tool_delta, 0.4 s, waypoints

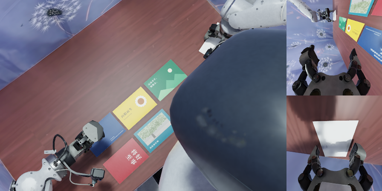R 291 1057 400, 0 100 0, -83 0 56, 102. L -137 910 55, 72 26 65, -19 96 -18, 102. Camera 1064, 0 98 18, 100 0 0

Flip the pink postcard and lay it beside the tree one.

R501499498500500500475 L500500501500500500501
